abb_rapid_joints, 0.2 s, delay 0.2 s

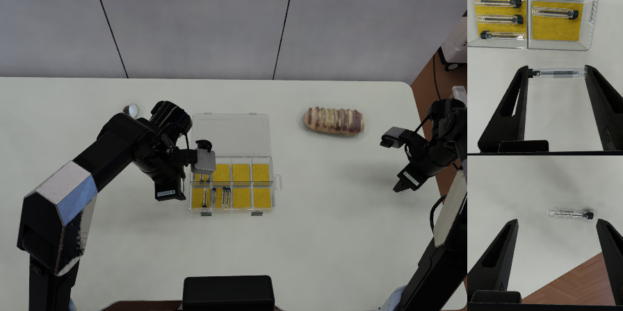R joints -17 120 -99 68 3 -58, 336 -424 57, 2 1 -100, 66 -75 1, 69. L joints -33 121 -110 67 -13 52, 307 89 83, 0 -29 -96, -100 -6 2, 49. Camera 11 8 850, 43 -4 -90, -1 -100 4
T_ROB_R: MoveAbsJ [-16.6,119.7,-99.3,67.8,2.6,-57.9], vmax, fine, tool0;
T_ROB_R: g_MoveTo 68.7;
T_ROB_L: MoveAbsJ [-33.3,121.1,-109.6,66.9,-12.8,52.0], vmax, fine, tool0;
T_ROB_L: g_MoveTo 49.5;

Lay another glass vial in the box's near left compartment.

T_ROB_R: MoveAbsJ [-19.4,121.8,-96.9,64.3,2.1,-59.2], vmax, fine, tool0;
T_ROB_R: g_MoveTo 69.5;
T_ROB_L: MoveAbsJ [-35.6,122.0,-108.0,63.6,-13.1,52.6], vmax, fine, tool0;
T_ROB_L: g_MoveTo 38.8;
